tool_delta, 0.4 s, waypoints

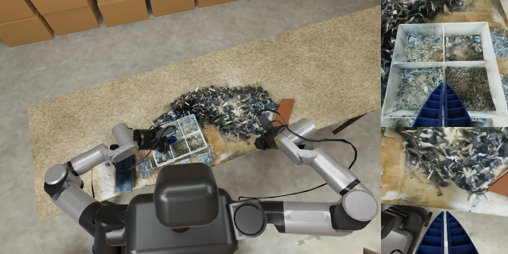R 285 1057 355, -15 94 30, 89 0 46, 4. L -96 1126 385, 63 73 25, 36 0 -93, 2. Camera 1171, -2 93 37, 100 2 0

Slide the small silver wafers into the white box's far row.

R499500500500500500499 L497499502500500500498
